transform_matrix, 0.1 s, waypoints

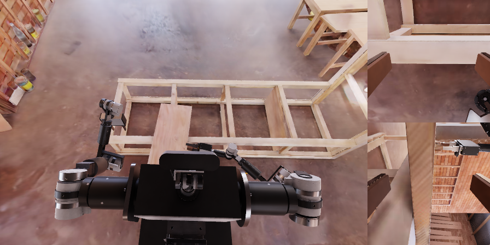R 393 -1 327, 20 98 0, -1 0 100, 74. L 477 477 409, -4 0 -100, 1 -100 0, 74. Camera -108 8 1582, 48 2 -87, 3 -100 0
right matrix: -0.980 -0.006 0.200 0.393 0.200 0.003 0.980 -0.001 -0.007 1.000 -0.002 0.327; gripper: 0.074
left matrix: 0.999 0.013 -0.038 0.477 0.012 -1.000 -0.004 0.477 -0.038 0.004 -0.999 0.409; gripper: 0.074

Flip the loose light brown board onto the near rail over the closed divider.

right matrix: -0.978 -0.005 0.207 0.391 0.207 0.002 0.978 -0.010 -0.005 1.000 -0.001 0.330
